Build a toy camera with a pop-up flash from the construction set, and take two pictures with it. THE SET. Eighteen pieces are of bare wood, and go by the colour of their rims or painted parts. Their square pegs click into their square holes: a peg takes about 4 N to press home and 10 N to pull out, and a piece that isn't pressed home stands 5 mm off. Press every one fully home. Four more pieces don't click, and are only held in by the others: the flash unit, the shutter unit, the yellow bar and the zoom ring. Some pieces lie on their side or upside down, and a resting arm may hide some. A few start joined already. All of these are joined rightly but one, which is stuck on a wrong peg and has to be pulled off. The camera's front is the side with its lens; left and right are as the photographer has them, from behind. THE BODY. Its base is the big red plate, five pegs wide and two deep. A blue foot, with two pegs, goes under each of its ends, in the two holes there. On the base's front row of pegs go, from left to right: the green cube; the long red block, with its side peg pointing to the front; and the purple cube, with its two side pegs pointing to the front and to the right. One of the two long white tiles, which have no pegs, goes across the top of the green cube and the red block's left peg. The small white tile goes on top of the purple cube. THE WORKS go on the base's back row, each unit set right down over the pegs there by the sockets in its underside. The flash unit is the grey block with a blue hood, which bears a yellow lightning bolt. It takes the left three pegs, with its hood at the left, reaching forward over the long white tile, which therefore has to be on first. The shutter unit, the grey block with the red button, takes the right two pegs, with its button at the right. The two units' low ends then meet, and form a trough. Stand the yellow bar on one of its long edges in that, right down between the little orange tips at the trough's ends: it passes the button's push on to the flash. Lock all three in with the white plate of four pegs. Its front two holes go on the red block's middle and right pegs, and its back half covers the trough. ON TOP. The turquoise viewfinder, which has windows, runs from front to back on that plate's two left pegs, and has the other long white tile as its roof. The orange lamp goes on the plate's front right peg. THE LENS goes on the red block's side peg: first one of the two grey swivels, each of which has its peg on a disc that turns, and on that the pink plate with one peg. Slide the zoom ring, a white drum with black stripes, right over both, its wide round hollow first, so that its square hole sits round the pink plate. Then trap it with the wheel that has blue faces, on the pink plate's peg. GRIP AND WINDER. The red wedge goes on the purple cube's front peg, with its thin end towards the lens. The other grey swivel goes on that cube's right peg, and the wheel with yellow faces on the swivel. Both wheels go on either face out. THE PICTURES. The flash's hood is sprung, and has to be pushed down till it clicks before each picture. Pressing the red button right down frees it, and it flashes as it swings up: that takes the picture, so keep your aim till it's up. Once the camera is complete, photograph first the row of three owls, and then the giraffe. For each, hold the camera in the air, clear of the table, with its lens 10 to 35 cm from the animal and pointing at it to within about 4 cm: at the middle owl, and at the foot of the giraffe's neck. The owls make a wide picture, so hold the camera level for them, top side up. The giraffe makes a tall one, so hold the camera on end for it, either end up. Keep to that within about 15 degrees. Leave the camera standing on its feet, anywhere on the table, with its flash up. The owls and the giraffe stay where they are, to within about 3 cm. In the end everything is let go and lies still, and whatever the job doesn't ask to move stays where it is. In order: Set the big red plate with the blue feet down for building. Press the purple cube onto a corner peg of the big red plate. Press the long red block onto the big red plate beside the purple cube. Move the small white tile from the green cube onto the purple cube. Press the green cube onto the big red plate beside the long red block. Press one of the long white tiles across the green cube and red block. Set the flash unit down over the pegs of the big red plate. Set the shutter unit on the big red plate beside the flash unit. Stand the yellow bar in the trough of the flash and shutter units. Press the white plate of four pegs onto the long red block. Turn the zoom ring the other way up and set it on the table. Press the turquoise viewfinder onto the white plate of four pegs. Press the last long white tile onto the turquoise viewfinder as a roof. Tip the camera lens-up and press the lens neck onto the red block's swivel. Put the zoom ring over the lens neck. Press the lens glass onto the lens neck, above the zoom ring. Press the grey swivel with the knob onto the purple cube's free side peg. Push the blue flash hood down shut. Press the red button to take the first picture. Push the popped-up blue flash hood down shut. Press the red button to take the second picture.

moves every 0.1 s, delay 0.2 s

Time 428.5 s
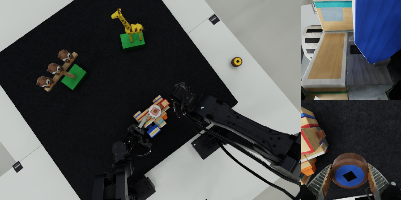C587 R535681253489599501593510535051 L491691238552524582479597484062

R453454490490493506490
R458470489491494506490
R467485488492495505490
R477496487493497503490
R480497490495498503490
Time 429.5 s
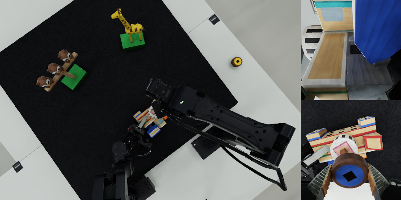C587 R512666250480597486587525542051 L491691238552524582479597484062

R491507496
R492508497
R493507498
R494505498
R495503498
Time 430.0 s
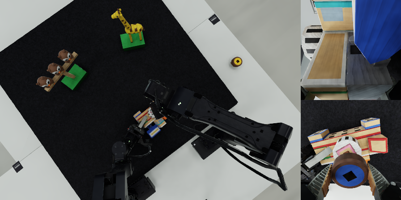C587 R510668249478597486587526542051 L491691238552524582479597484062

R495501498
R496501498
R496501498
R496501498
R497501498
R498500499
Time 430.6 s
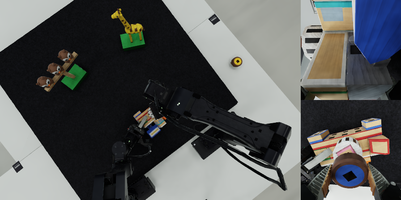C587 R510669249478597486587526542051 L491691238552524582479597484062

hold
hold
hold
hold
hold
